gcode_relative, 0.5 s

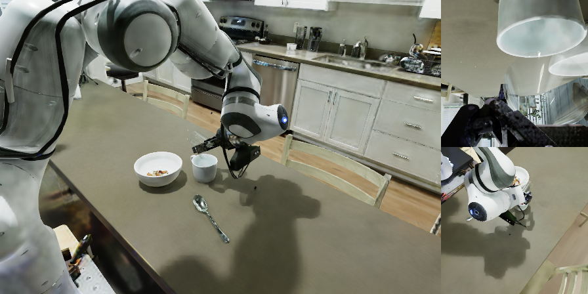R 568 156 127, -9 82 -56, -100 -10 3, 72. Camera -9 -496 609, 63 61 -49, 71 -71 2

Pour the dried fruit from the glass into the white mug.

G91 G1 X5.4 Y-46.3 Z12.1 A-27.6 B1.7 C-3.0 S31.6
